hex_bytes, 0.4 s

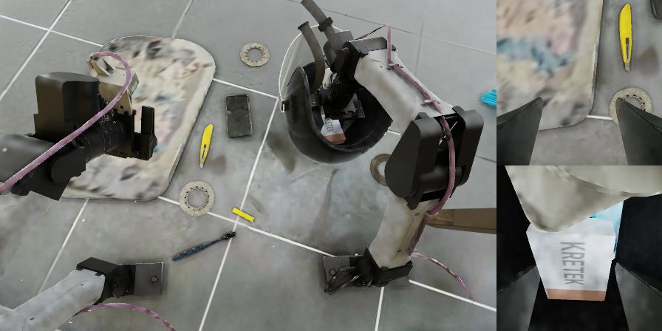R 244 654 317, 4 100 -2, 99 -4 14, 75. L -228 518 228, 14 76 63, 97 0 -22, 73. Camera 728, 2 95 30, 100 -2 0

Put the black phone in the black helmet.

81580D5328268AA84523B800800800800800800256
